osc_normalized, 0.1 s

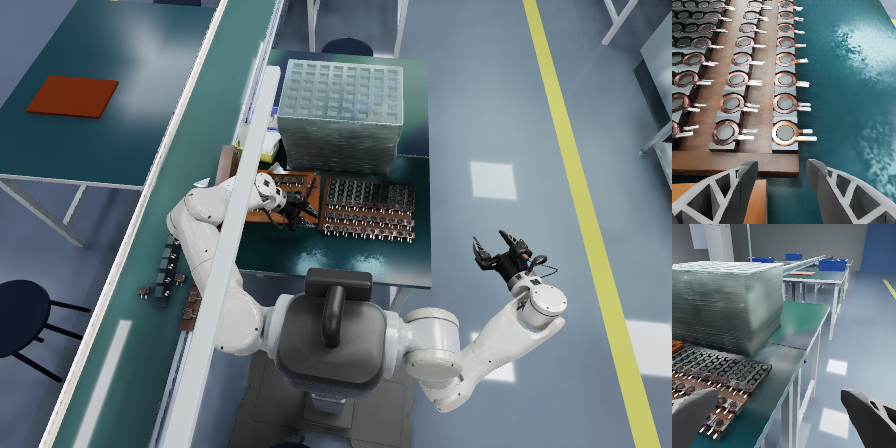R 355 -410 259, 90 35 -26, 36 -93 -1, 82. L 475 113 58, 0 -70 -71, -100 0 0, 34. Camera -195 -9 1243, 49 3 -87, 9 -100 2

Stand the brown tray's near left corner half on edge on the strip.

[0.000, 0.000, 0.000, 0.000, 0.000, 0.000, -1.00, -0.001, -0.026, -0.037, 0.004, 0.002, -0.001, 0.18]
